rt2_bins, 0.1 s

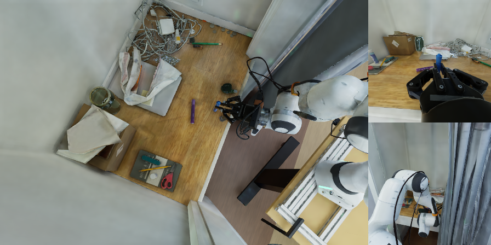R 576 111 88, 89 43 -13, 43 -90 -2, 17. Camera 498 421 1102, 13 -14 -98, -73 -68 0

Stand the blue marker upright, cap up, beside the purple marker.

0 128 127 126 128 128 128 254
